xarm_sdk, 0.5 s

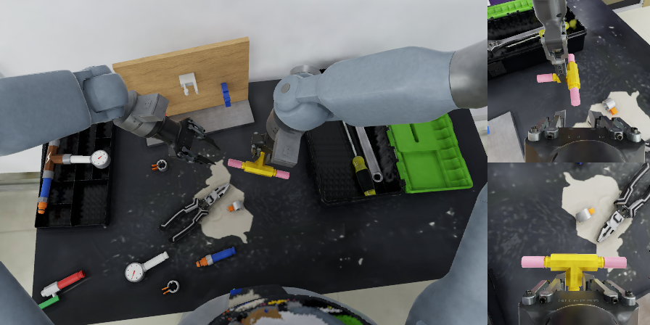R 415 -64 92, 2 20 -98, 28 94 20, 24. L 425 46 134, -19 -62 -76, -93 35 -6, 36. Camera 111 15 940, 34 -4 -94, -12 -99 0
right.set_servo_cartesian([415.0, -63.8, 92.4, 168.4, -2.1, 163.7])
right.set_gripper_position(197)
left.set_servo_cartesian([425.3, 45.9, 133.6, -175.6, -40.3, -113.6])
left.set_gripper_position(294)

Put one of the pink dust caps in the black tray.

right.set_servo_cartesian([415.0, -63.6, 92.6, 168.4, -2.1, 163.7])
right.set_gripper_position(0)
left.set_servo_cartesian([422.7, 34.3, 134.3, -179.7, -43.4, -107.1])
left.set_gripper_position(299)
